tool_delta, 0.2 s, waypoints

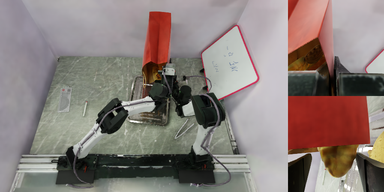R 116 856 599, -53 6 85, 38 91 18, 71. L 149 668 614, 9 -44 89, 97 -15 -17, 3. Camera 971, 2 86 51, 100 -3 0

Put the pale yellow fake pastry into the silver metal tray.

R506501508501504501495 L500500500500500500497
